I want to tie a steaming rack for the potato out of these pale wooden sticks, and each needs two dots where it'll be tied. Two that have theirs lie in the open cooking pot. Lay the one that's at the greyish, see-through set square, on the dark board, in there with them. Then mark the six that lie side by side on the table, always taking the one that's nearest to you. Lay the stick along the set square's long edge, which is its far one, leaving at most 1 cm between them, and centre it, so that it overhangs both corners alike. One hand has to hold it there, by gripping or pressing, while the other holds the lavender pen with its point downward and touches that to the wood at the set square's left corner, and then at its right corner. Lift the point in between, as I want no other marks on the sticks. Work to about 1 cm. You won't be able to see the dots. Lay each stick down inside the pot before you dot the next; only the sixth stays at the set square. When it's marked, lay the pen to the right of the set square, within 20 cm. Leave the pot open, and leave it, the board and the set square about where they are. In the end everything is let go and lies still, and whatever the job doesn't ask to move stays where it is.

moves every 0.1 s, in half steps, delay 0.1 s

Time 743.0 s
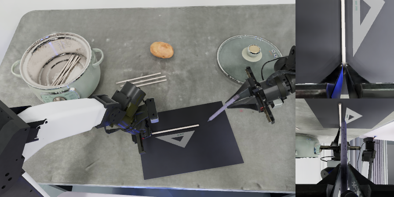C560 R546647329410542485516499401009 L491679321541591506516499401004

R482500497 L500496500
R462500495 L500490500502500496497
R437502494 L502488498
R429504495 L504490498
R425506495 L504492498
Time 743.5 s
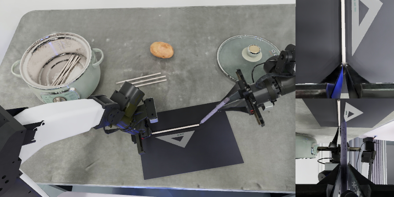C560 R535648326411542484517499402009 L491678320542590507516500401004

R452504501 L504494498
R452504503 L504496498500502498497
R440508498 L504498496
R423506495 L504500496
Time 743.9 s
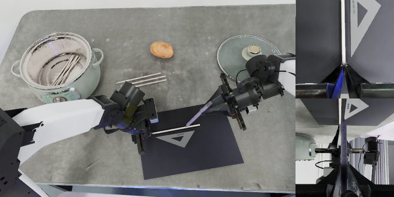C560 R524650325411543484517498401009 L492678320543590506515500401004

R450502502 L504498498
R456502505 L504498500
R456506501 L504500500
R452506499 L502500500
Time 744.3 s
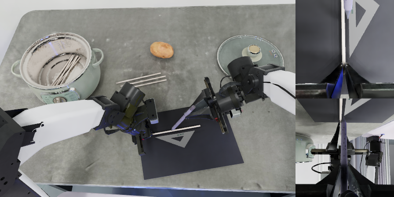C560 R514651323411542483517497401009 L492678320543590506515500401004

R462504503 L502502500
R470504504
R478504506
R482506505 L502502498
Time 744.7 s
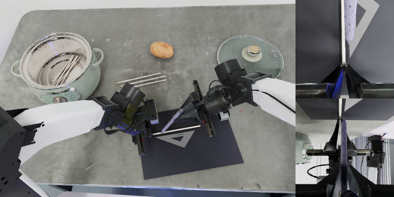C560 R508652323411542484517497401009 L492678320543590506515500401004

R484508505
R484510503
R486510505 L502502500
R492510505 L502504500498500502497
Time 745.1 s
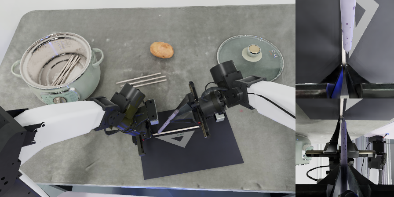C560 R506653322411542484517497401009 L492678319543590506514500401004

R496510506 L500504500
R498510506 L500502500500500504497
R498508506 L500502500
R498506504
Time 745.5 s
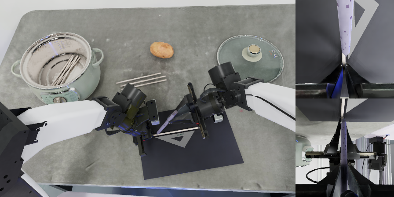C560 R505655322411542484516497401009 L493679319542590505514500401004

R498504504
R498502506
R498502506
R498502506
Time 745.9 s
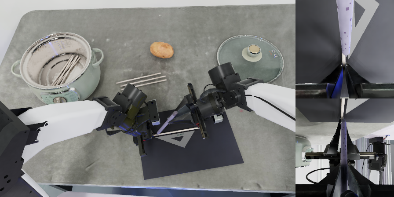C560 R505655322411542484516498401009 L492679319542591506514500401004

R498500504
hold
hold
hold
